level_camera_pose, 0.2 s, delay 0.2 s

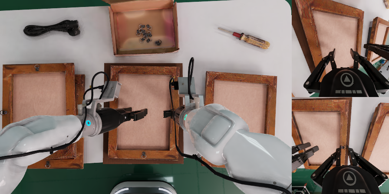R 119 787 5, -1 100 9, 100 1 0, 23. L -20 805 7, 50 85 15, 87 -49 -8, 60. Camera 856, 1 100 7, 100 -1 0
R530697251499600509600501500023 L495701252550585515587451492060

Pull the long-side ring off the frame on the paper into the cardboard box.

R525691276488591540599509509000 L494703251549586514587452492060
